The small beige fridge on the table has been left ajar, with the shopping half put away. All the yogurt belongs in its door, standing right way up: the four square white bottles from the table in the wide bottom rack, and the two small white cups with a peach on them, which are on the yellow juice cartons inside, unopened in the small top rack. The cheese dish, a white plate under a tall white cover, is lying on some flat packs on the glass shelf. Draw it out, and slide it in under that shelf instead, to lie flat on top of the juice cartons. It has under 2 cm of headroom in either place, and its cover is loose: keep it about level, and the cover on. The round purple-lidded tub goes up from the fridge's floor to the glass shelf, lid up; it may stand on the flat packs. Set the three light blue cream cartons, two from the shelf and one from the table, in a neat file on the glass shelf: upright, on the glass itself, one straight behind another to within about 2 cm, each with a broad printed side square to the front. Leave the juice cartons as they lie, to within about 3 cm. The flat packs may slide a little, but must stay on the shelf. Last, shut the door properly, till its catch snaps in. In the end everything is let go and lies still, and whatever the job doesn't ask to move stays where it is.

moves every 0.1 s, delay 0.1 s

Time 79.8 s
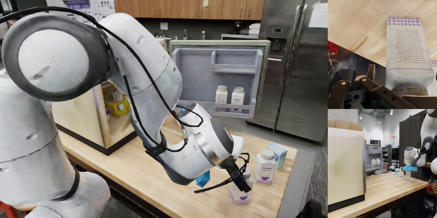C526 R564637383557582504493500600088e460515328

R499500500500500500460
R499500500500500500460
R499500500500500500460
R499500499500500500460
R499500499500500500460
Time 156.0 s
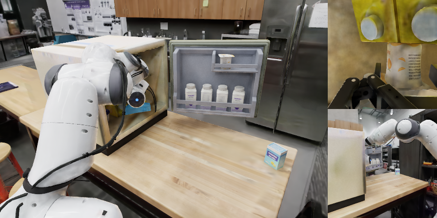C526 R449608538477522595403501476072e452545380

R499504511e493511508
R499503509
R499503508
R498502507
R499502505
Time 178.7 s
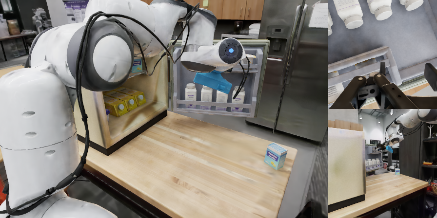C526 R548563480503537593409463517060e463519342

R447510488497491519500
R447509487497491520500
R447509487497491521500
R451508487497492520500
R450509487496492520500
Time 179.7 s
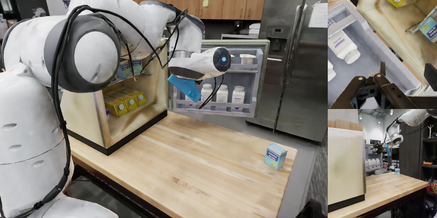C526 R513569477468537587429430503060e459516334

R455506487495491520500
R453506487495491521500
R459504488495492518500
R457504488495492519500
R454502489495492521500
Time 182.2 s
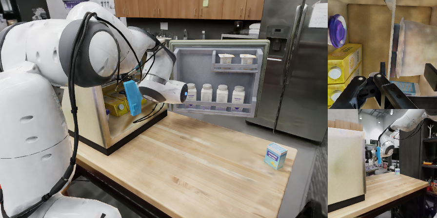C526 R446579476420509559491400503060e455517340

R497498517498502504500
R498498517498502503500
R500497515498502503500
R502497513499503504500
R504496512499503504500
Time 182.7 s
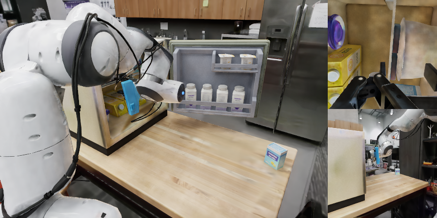C526 R444579478419509559491400503060e455517342

R504497511499503504500
R504497510499502503500
R504497510499502503500
R504498509498502503500
R504499507
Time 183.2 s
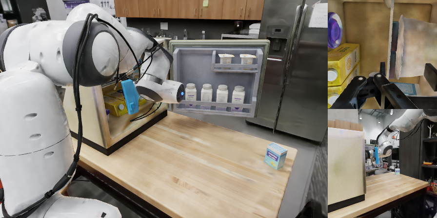C526 R444579479420507560493400503060e455517342

R503499504
R502499501
hold
hold
hold
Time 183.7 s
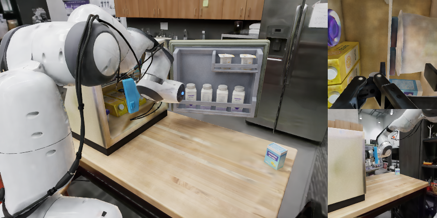C526 R445579481421507561495400505060e455518344

hold
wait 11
R491500505501500500466
R483500512501500500466
R478500517501500500468
R477501521500500499478
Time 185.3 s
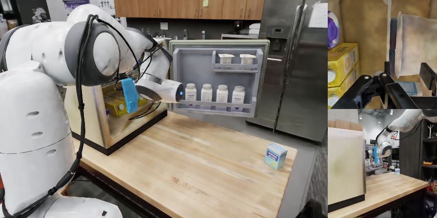C526 R442578482420506560495400505044e455518344

R482502521500501499487
R487503521
R491504520
R493505519
R495505517
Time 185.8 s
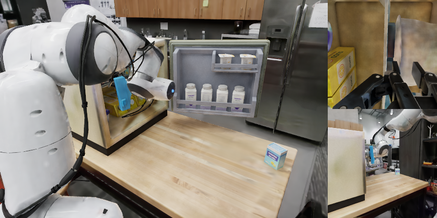C526 R435577485420506560495400504026e453518345

R495505517
R495505517
R494505517
R494505517
R496504515
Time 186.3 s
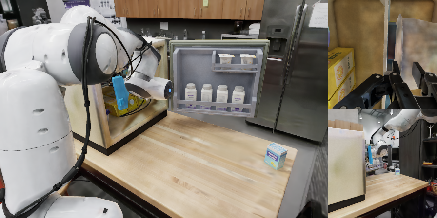C526 R432577487420506560495400504026e453519346

R498504513
R500504512
R501504511
R501504511
R501505511
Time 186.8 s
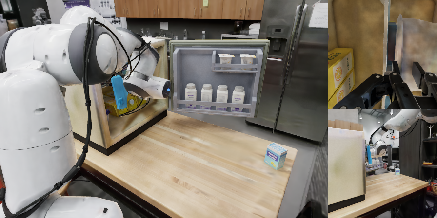C526 R431577488420507560495400504026e452519347

R501504509
R501504507
R501502504
hold
hold
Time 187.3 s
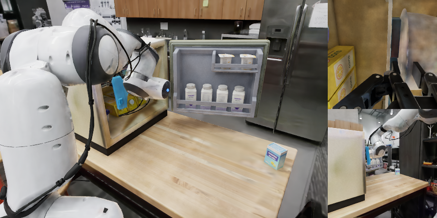C526 R431579491421507561495400505026e452520349

R501498498
R501498498
R501499498
R501499498
R500499498
R500499498
R500499498
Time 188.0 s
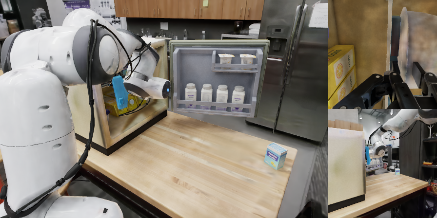C526 R432579491421507561495400505026e453520350

R500499498
R500499498
R499499498
R499499498
R499499498
R500499498
R500500498
R500500498
R500501498
R500501498
R500501498500499500474
R500501498500499500474
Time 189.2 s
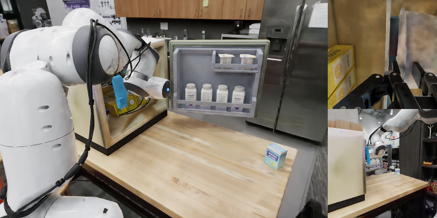C526 R432578491421507561495400504025e453520349

R500501498500499500476
R499501498500499500485
R499501498500499500493
R499501498500499500493
R499501498500499500493
R499501498
R499501498
R499501498
hold
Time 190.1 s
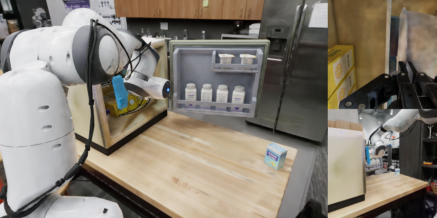C526 R432578491421507561495400504008e453520349

R499499499499500498493
R500498500498500497493
R500497500497500496493
R501496502497500496493
R512495495497501496493
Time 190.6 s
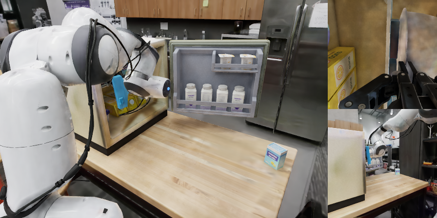C526 R431578490420508559493400505008e453520349

R523495488497502496493
R534495480498503497493
R541495474499503498493
R533494478
R533494476
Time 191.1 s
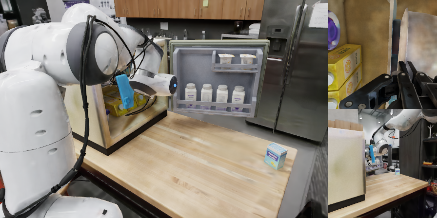C526 R439578484420513559489401508007e454518345

R532494474
R525493480
R529492478
R531491476
R526491481
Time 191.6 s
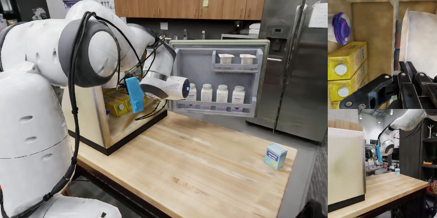C526 R450579476421514559490401510007e456517340

R529490478
R532489476
R526488481
R529486479503501501493
R531485478504500501493
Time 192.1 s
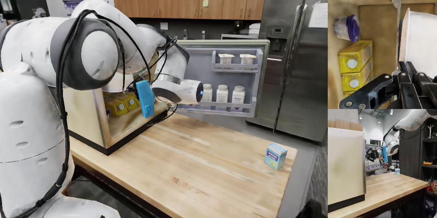C526 R461581467421515559490401511007e458516336

R525484482504500500493
R530493490504501500493
R533502497504502500493
R526502502505501499493
R525512513505502499493
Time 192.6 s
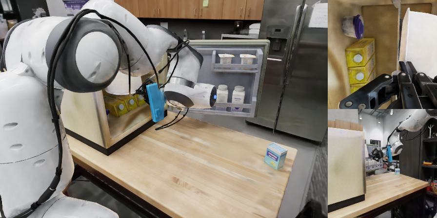C526 R470582460421515560491401512007e460516335

R523519524504502499493
R522520530504502499493
R525522538505502500493
R528522542506503500493
R528520542506503500493
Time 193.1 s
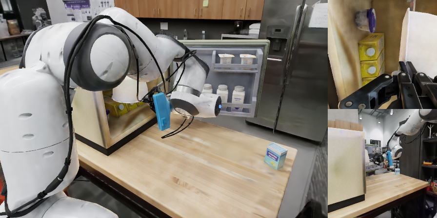C526 R475592461422516561490401514007e462518342

R528521543506503500493
R527522545506503500493
R525518543506503500493
R519517544507503500493
R513514543507503500493
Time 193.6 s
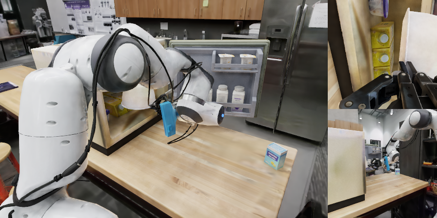C526 R482605471425517564490402514007e467526355

R508510542507503500493
R506506538506502500493
R505502535506503500493
R504499533506503499493
R503497531506503499493
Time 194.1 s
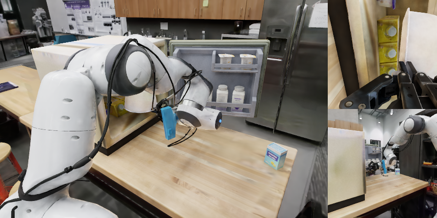C526 R482613479425515564491401513007e469531363

R503497529505504499493
R503497529505504499493
R503497528505504498493
R503497528505504498493
R503496527505504498493
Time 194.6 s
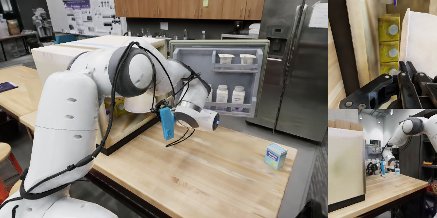C526 R481615482425514565492401513007e469533365

R503495525505504498493
R504494524505503498493
R505493522505503498493
R506492522505503498493
R506492521505503498493
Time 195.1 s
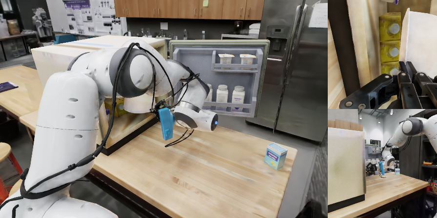C526 R480615483426514565492401513007e469534366

R506492521504503498493
R504494518503503499493
R502497512
R501500506
R501501502
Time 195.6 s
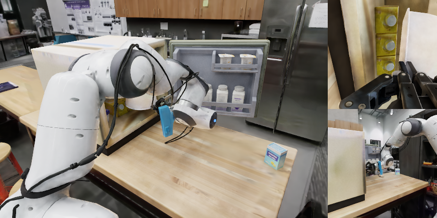C526 R481613488428513568491401510007e468535367

hold
R501500498
R501499498
R501499498
R501499498
R494498504499499498493
R487498510499499496493
R478498517498499496493
R470498522498499496493
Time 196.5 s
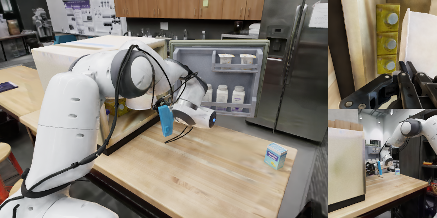C526 R481614490428514568490401510007e468535368

R465497524
R464497525
R466497525
R468498525
R469499525
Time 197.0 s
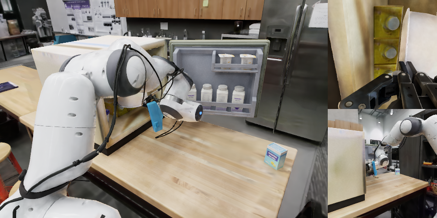C526 R468613498428517567485402509007e463535370

R470500526
R469501527
R469501528
R469501528
R472501527
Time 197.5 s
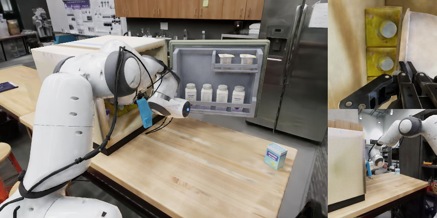C526 R457613506428517567485401509007e459537372

R478501522
R483501520
R486501517
R488501516
R489501514
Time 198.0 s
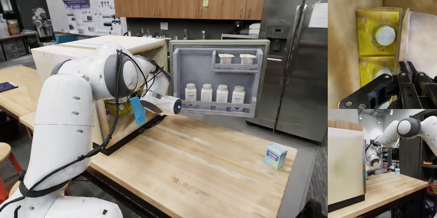C526 R449613512428517567485402509007e457539375

R490501513
R492500511
R493502510
R494505509
R494507509
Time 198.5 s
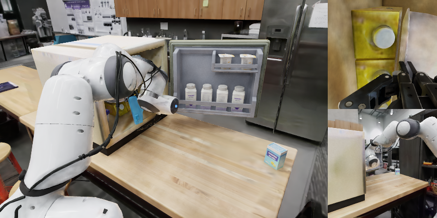C526 R446613515428517567485402509007e456540376

R495506508
R496504507
R497501506
R498501505
R498501504
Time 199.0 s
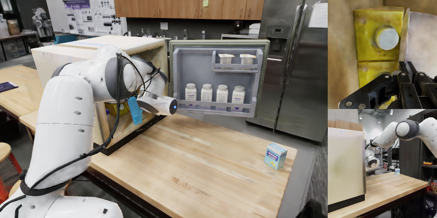C526 R445615516428517567486401510007e456542377

R499501503
hold
hold
hold
hold
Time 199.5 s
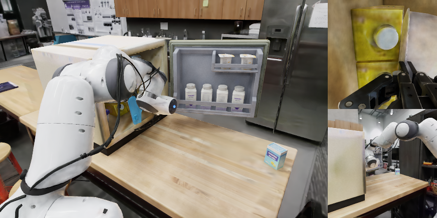C526 R444615517428517567487401511007e456542378

hold
R500500499500500500515
R500500499500500500515
R500500499500500500515
R500503498500500500507
R500505497
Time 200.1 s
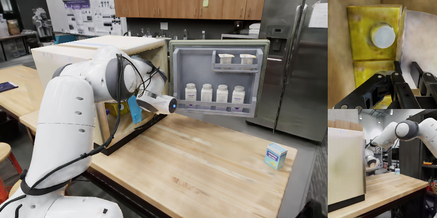C526 R444614518428516568487401510022e456542378

R500505496
R500505496
R500505496
R500504497
R500502498
R500501498
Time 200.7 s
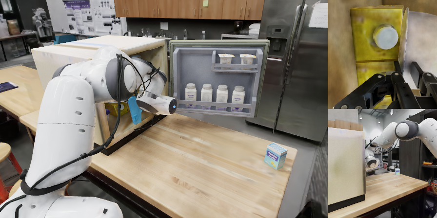C526 R444615518428517568487401511022e456542378

R507500492
R515500485
R525498476
R532494467
R528491467
